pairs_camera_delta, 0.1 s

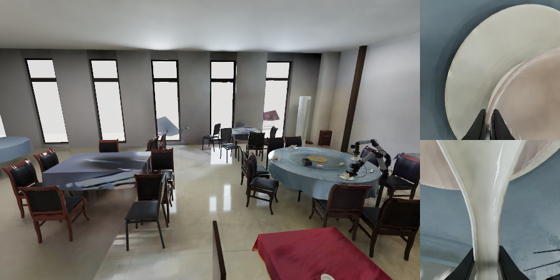R 2709 300 3610, -27 96 -11, 65 10 -76, 16. L 2073 539 2872, -24 83 51, 1 -52 85, 6. Camera 1235, 0 -97 -25

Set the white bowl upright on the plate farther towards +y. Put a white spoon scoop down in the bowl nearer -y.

R: position x=-4 y=+6 z=+7 rotation rx=+0.4 ry=-1.1 rz=+2.3 grip=-16 | L: position x=-1 y=-3 z=-1 rotation rx=-0.1 ry=-0.1 rz=+0.5 grip=-6
